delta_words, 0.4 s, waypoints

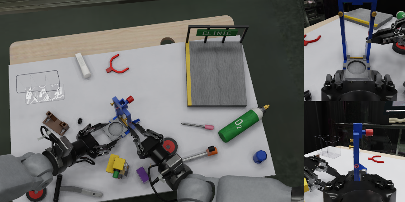R -66 1202 373, -62 26 74, 77 0 64, 12. L -125 1261 365, 64 56 53, 64 0 -77, 62. Camera 1270, 0 94 35, 100 0 0

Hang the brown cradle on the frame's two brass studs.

R close 12 L right 2 near 2 tipright 1 open 2
